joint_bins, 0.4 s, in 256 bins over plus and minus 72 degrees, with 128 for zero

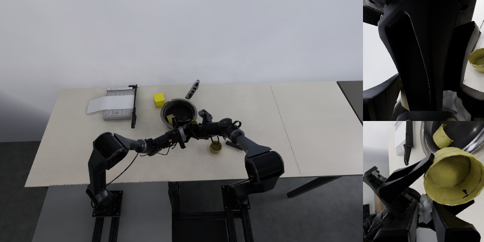R joints 17 83 -42 75 43 -31, 271 -76 182, 28 77 -58, 0 -60 -80, 21. L joints -46 112 -46 13 -53 41, 306 -101 171, 51 -84 -18, -65 -24 -72, 60. Camera -191 -31 1031, 53 -3 -85, -5 -100 0

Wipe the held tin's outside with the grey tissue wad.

126 126 126 118 126 129 0 127 128 128 128 128 129 54
